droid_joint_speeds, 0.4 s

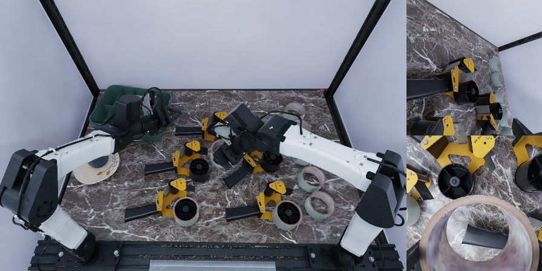R joints 53 104 92 -47 -2 0, 285 -36 179, 29 42 -86, 78 -62 -4, 87. L joints -26 96 62 7 24 -50, 415 138 197, 58 -71 -41, -12 -57 81, 67. Camera -121 12 860, 57 3 -82, 2 -100 -2

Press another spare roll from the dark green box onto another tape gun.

[0.00, 0.01, 0.01, 0.00, -0.01, 0.00, 0.28, 0.17, 0.32, 0.57, -0.55, -0.19, 0.55, 0.41]
